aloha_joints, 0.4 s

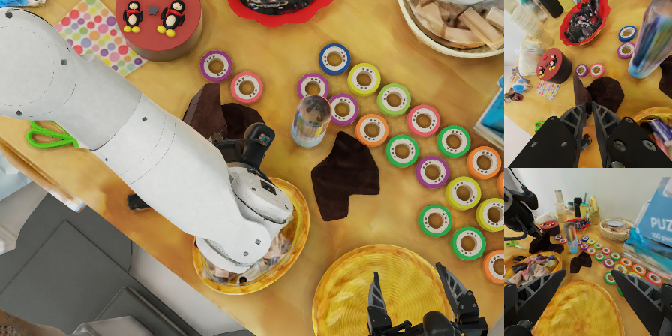R joints -107 -59 124 -112 4 31 74, 372 -303 177, 59 59 -55, 71 -71 -1, 82. L joints -6 -90 30 -93 -164 -10 87, 384 15 121, 36 40 -84, 13 -92 -38, 9. Camera 238 -145 1252, 13 9 -99, 58 -81 0
[-0.105, -1.576, 0.522, -1.615, -2.861, -0.171, 1.524, 0.11, -1.859, -1.032, 2.160, -1.950, 0.063, 0.536, 1.298, 1.00]

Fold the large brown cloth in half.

[-0.089, -1.684, 0.572, -1.497, -2.895, -0.155, 1.526, 0.00, -1.860, -1.032, 2.160, -1.950, 0.063, 0.536, 1.298, 1.00]
